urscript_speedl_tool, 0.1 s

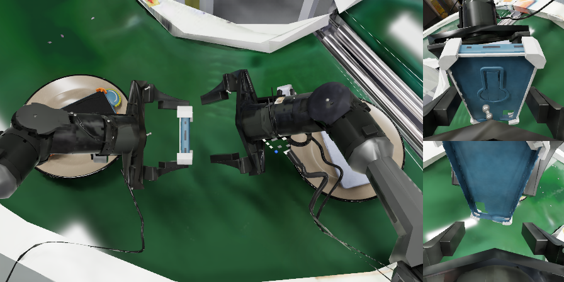R 25 693 334, -74 65 16, -18 -42 89, 84. L -32 666 308, 86 46 23, 1 44 -90, 79. Camera 871, 3 91 41, 100 -3 0

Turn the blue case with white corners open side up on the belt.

speedl(in_tool([0.000, 0.000, 0.000, -0.01, 0.00, -0.04]), a=5) # right
rq_move(0) # right
speedl(in_tool([0.006, -0.002, -0.003, 0.02, 0.02, 0.00]), a=5) # left
rq_move(52) # left
